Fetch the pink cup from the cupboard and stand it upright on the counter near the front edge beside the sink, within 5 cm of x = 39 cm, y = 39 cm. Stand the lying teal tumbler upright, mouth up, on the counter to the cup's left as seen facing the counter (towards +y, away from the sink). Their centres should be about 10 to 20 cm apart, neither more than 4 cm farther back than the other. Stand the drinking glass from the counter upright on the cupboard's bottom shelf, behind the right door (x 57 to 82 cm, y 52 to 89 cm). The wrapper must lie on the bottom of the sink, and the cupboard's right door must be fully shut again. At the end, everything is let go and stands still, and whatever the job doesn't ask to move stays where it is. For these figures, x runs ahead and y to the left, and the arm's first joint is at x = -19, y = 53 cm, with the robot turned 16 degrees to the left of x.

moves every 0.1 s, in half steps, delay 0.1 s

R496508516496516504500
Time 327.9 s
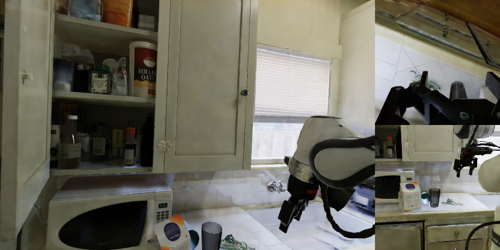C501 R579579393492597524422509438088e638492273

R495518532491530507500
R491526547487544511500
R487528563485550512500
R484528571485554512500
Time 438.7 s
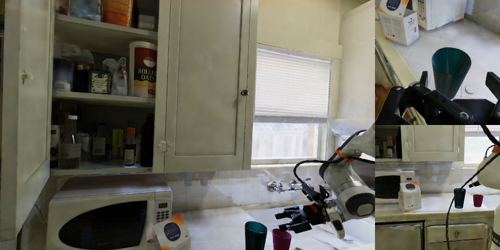C501 R589598436413541527530501595089e626488334

R501500510
R499500510
R499500508
R500500504
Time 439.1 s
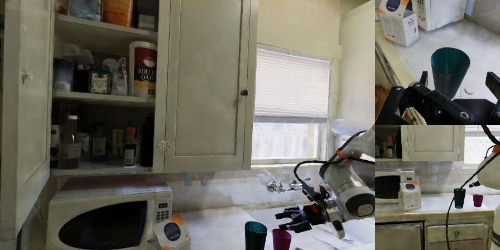C501 R589598436413540527530501595089e627488334

hold
hold
hold
hold
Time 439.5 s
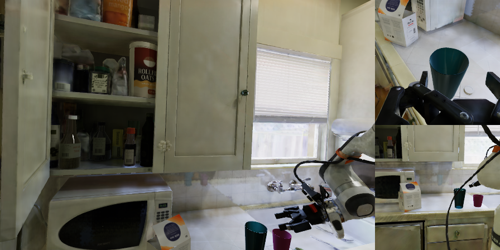C501 R589598437413540527530501595089e628489335

hold
hold
hold
hold
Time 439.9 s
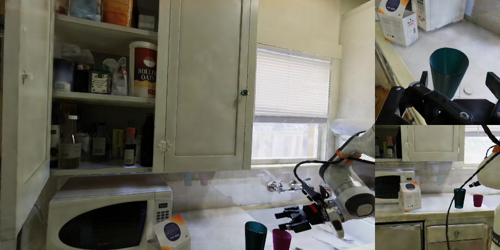C501 R589598437413540527530500595089e628489335

hold
hold
hold
hold
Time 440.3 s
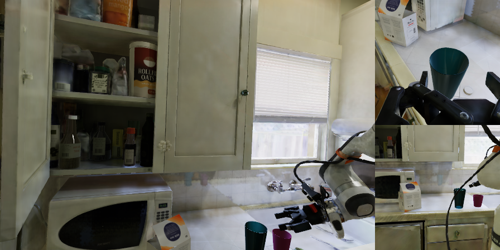C501 R589598437413540527530500596089e628489335

hold
hold
hold
hold
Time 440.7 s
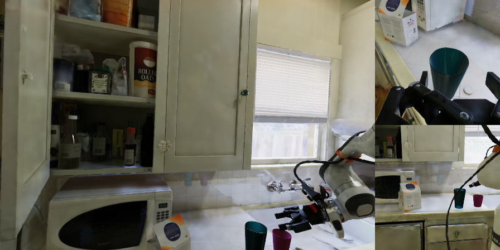C501 R589598437413540527530500596089e628489335

done
